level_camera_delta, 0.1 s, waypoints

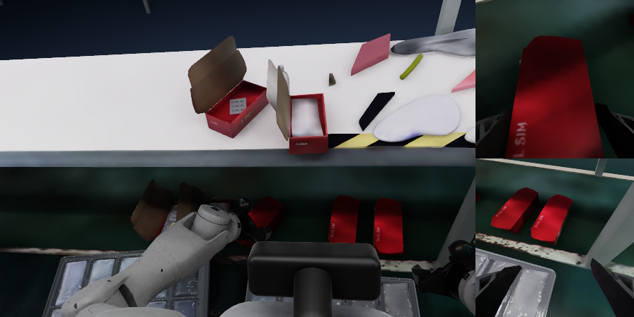R 318 833 440, -9 71 70, 99 0 13, 82. L -69 977 678, 40 75 53, 79 1 -61, 81. Camera 1006, -9 71 69, 99 13 0

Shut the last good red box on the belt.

R500500500500500500501 L501503500500500500480
